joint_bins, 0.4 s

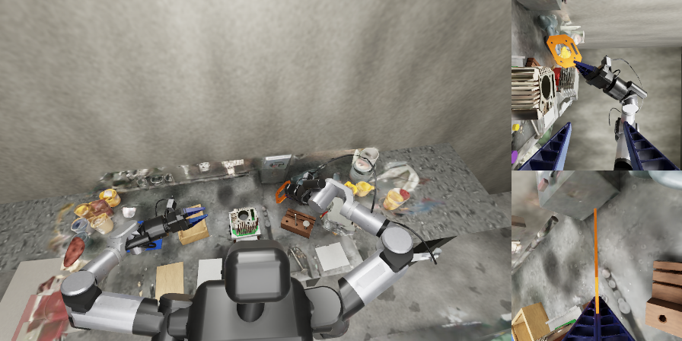R joints -92 -85 75 -107 -95 45 -12, 502 -182 195, 57 33 -75, -32 -75 -58, 2. L joints -33 98 -47 -102 22 -56 -57, 390 180 275, 38 -93 0, 0 0 100, 56. Camera -106 -21 1155, 62 -2 -78, -5 -100 -1

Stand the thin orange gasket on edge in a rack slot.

119 142 126 156 110 158 164 0 128 128 128 128 128 128 128 138
